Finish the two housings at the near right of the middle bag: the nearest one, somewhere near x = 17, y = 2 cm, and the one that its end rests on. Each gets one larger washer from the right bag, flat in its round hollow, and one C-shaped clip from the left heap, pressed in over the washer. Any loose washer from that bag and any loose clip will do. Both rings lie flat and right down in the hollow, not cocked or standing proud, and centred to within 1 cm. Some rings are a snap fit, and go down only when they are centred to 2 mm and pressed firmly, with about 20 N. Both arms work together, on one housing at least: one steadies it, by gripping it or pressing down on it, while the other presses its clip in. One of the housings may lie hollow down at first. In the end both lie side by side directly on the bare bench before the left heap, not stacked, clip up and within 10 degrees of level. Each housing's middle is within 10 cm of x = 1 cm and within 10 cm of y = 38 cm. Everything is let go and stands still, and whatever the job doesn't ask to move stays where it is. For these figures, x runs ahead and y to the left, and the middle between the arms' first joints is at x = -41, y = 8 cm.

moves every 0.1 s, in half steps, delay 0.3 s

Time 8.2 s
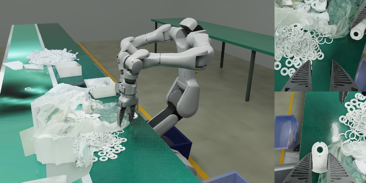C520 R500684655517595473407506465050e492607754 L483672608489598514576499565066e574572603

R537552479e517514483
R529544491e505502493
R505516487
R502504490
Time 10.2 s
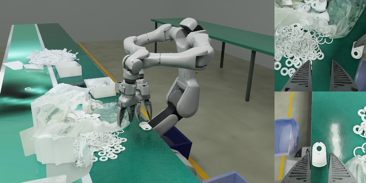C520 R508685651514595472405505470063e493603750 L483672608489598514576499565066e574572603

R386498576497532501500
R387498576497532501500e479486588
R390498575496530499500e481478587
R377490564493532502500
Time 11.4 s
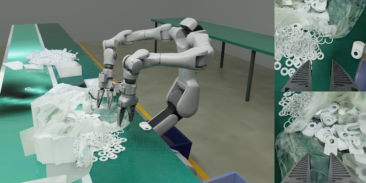C520 R440683687485590459407502537063e485600789 L483672608489598514576499565066e574572603

R494502504
hold
hold
hold
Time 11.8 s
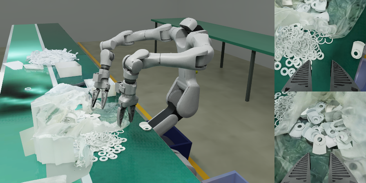C520 R435685690483590460410502543063e485601791 L483672608489598514576499565066e574572603

R496516492504504499500
R497532484508506501500
R502544477508504501500
R506552479509502499500 Le495478502
R502540484 Le494474504
R498530487 L488482493
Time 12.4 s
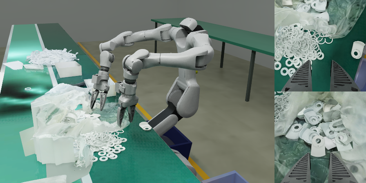C520 R434689688480591463412500547063e485602786 L483672608489598514576499565066e574571603

R499520496e498494495
R501512498e497488501 L506506500
R494494494499500502480 L503504499e494480504
R497496497499500502480 Le494480504
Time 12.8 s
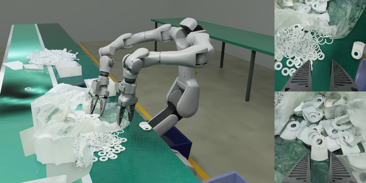C520 R434696686481592466412499547063e485604781 L482672608489598515576499565066e574568604

R500500500500498500488 L490488498
R502502501500498500489
R497500503501500503489 L503504503
L504504501
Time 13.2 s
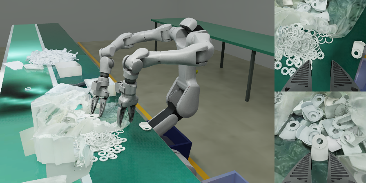C520 R434696685481592465412500547055e485603781 L482672608489598514576499565066e574567604

hold
R506476506
R512450513
R519430513488504491490 L502496513510496497500
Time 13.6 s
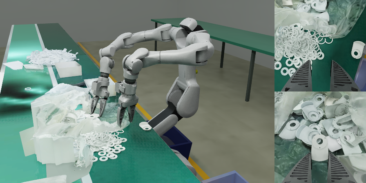C520 R433696685480592466412498547055e485602783 L483672608489598514576499565066e573566604

R529428515478506484490 L501488526518490496500
R532444516468510476490 L500476547532480494500e487484506
R533458508460512471490 L502472560543474492500e487486506
R536472511457514467490 L491460554543472494500
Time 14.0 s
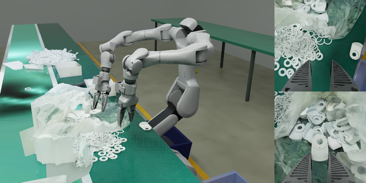C520 R439684687486590459413509548055e485601791 L483671611490597521574494567066e573566604

R539472510458514468490 L495464560544472495500
R541474511459514466490 L503472563546472491500
R542474509459512466490 L505474562546472489500
R539474510458514468490 L505474563546472491500
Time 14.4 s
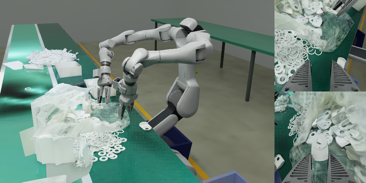C520 R447675686500574433422542547055e491603807 L482664625487586549560467573066e571566605

R540472508458514468490 L505474562546470491500
R541476511459512466490 L507476558546470489500
R540474508459512466490e552540538 L509478558546472489500e529522491
R538476507459514466490e554542532 L507480558546472491500
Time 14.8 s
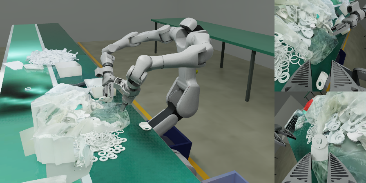C520 R456667686509549413440572534055e500609820 L482657639479566573543439567066e573570604

R548486509460514464490 L504480555546472491500
R546482508459512466490 L498486559546472491500
R547478506459512466490 L493490566544472490500
R543484505463510467490 L478500579539476491500
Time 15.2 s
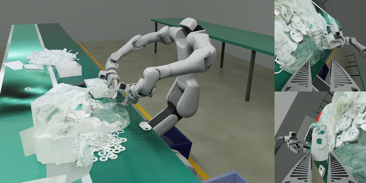C520 R465659686509516402462592512054e510616827 L482650652466539586526416548066e579575602

R542484502466508471490 L463512591537480492500
R530490500476508479490 L469516574528486493500
R522496499484506486490e526528499 L481516553517492495500e497536503
R513498498492502493490e516520497 L492508527507496498500e504522501
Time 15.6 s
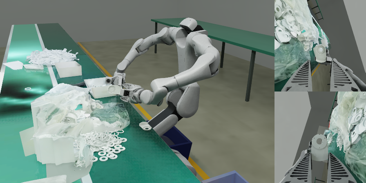C520 R473652687502486401483597486054e517622830 L475647668451514586515404524066e583582601

R509506499 L506510513
R503504499 L505504504
hold
hold
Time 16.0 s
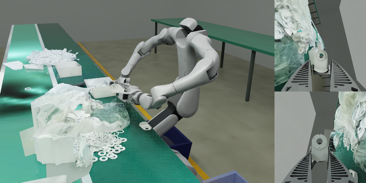C520 R475652687498480402488597480054e521626829 L473649674448509585512402518066e582587602

hold
hold
hold
L490502516496500499500
L482502532492498499500
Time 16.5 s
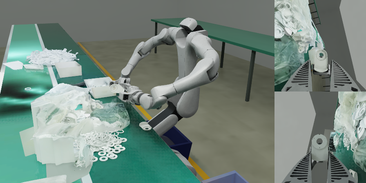C520 R475652687498479402488597480054e521626829 L473649674448509585512402518066e582587602

L475498546489498500500
L469498550489498502500
L474496542495500502500
L483496530
L490498516
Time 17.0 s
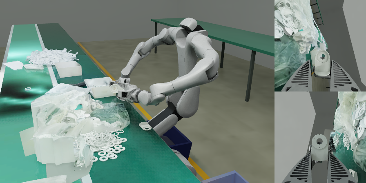C520 R475652687498479402488597480054e521626829 L468651682446516583510404525066e582587602

L495498509
L497498503500500500474
L499498504500500500474
L499498502500500500489
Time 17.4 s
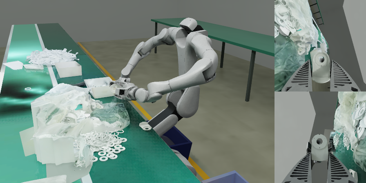C520 R475652687498479402488597480054e521626829 L466651686446516583511404525066e580587602

L499498502500500500490
L499498502500500500490
hold
hold
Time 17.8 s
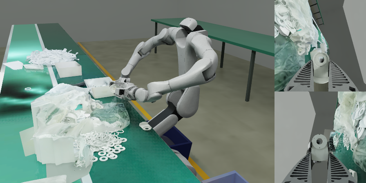C520 R475652687498480402488597480054e521626829 L466651686446516583510404525051e580588602

hold
hold
R502498501500500500519
R502498501500500500519
R500500500500500500514
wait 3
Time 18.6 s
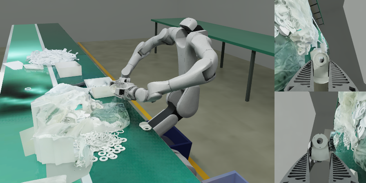C520 R476652687499479402488597480071e521626830 L466651686446516583510404525051e580588602

hold
R500504523
R500510547
R491520571507496505500 L510500474
R483526583513492511500 L518500449
R469518568521486525500 L526516433486510503490
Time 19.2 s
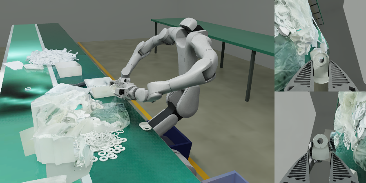C520 R475652691498479402488597479071e521625831 L466651686446516583511404525051e580587602

R461512548528482534500 L531524431476520508490
R450502537529480538496 L527524442468526512490
R448502537529478538500e456482475 L525528456461532514490
R448500532527478537500e455484471 L522526461459534515490
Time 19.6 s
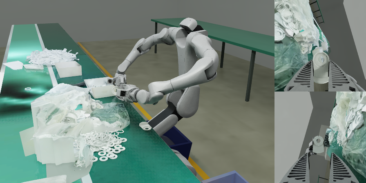C520 R472658705511494401475596492071e518619832 L471653675452521585516406532051e580585602

R457508531528480534500 L522524463459534515490
R455500531528480535500 L522524463460534515490e482486504
R452498532527478537500 L522526463460534515490e484486503
R451498529527478537494 L527536465460534511490
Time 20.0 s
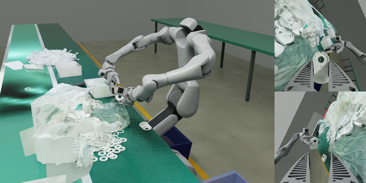C520 R462661713524521405450586506068e510614828 L477659666469542585535422551051e575581603

R454498528528478535494 L526530465459536513490
R454500528528478535500 L524526464460536515490
R454500528527478537500 L524528464460534515490
R456500529529478538500 L526528463459534515490
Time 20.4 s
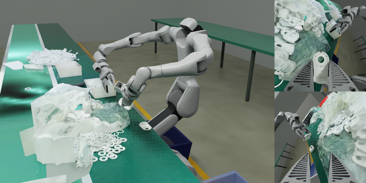C520 R453664721530547417428568513061e502608823 L482666658484564575556443560051e573577603

R458500529529478538500 L527528461459536515490
R458500529528478535495 L527528461459536515490
R458502529528476535495 L527528461460534515490
R456500527529476538495 L524530462459534515490
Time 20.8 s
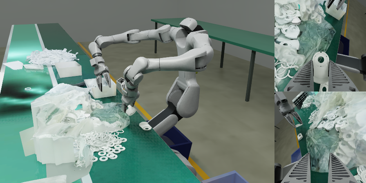C520 R443666729525572435411543513061e496601819 L487672651493583556576468557051e573573603

R457500525527476537500 L522530461459534513490
R459504526527476537500 L523542466469526510490
R461506526529476538500e496466505 L524554468480518508490
R461512526528478535500e496468505 L523554477490508503490e510504497
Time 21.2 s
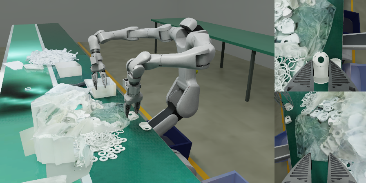C520 R434668736513589455401516504054e494596818 L492678643495595530591492541051e576571603

R449506524524480534500 L518550485e503504499
R450536520512488519500 L502518490
R452564517502496505500 L502508494
R466566518 L504506495
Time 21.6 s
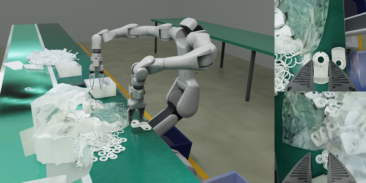C520 R425672743494597475401492490054e493593818 L495688639494597522594498534051e578571602

R481550510 L505506498
R492526504 L505506498
R499512502 L505506498
R502504501 L503504497
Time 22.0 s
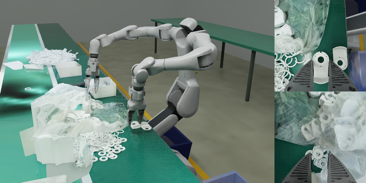C520 R417682746492597476401489489054e493595816 L495689638493597522594499534051e578571602

R502504501
hold
hold
hold
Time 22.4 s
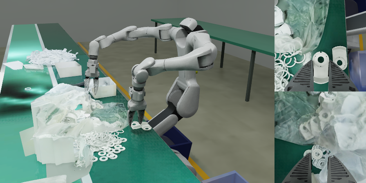C520 R417683746492597476401489488054e493596816 L496689638494597522594498535051e578572602

hold
R506504502 L499516497501500504490
R511510504500498500500 L500530500502502507490
R511514506 L506532502502502507490
R505514504 L504526501502500507490
R501518503 L504516501
R501522503 L503508503
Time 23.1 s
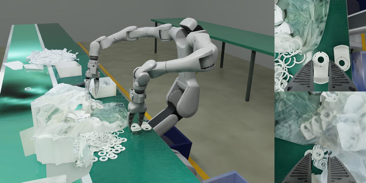C520 R418685746492597476401489487054e493597816 L495694638490597523594502534051e580573602

R502524501 L501502503501500498514
R503522499e497498497 L501500503501500498508
R503520499e497496497
R493506495 L501500504
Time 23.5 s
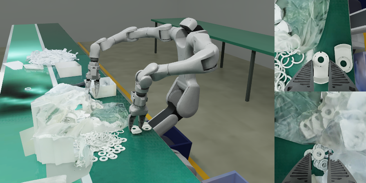C520 R418689747492597476401489487054e493598816 L496696637488597523594503535053e581574602

R497506497 L501476504
R501510498 L501450503
R503510499 L487444500500484500500
R503508499 L477452498500468500500
